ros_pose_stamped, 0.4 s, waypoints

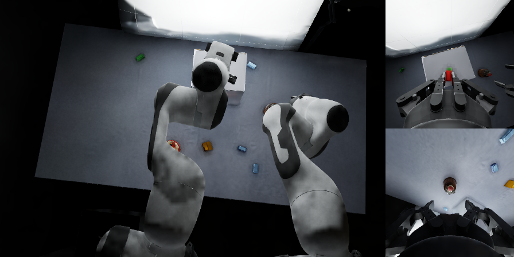R 738 -203 136, 35 24 -91, -57 82 0, 85. L 792 30 233, 40 -10 -91, -25 -97 -1, 16. Camera 366 62 1308, 21 3 -98, 11 -99 0
right_pose: {position: {x: 0.7381, y: -0.2030, z: 0.1356}, orientation: {x: -0.293, y: 0.931, z: 0.063, w: 0.207}}
right_gripper: {position: 0.0848}
left_pose: {position: {x: 0.7924, y: 0.0301, z: 0.2328}, orientation: {x: 0.969, y: -0.125, z: 0.210, w: 0.024}}
left_gripper: {position: 0.0156}

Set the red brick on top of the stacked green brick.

right_pose: {position: {x: 0.7382, y: -0.2030, z: 0.1354}, orientation: {x: -0.293, y: 0.931, z: 0.063, w: 0.207}}
right_gripper: {position: 0.0846}
left_pose: {position: {x: 0.8039, y: 0.0251, z: 0.2237}, orientation: {x: 0.968, y: -0.124, z: 0.218, w: 0.029}}
left_gripper: {position: 0.0000}
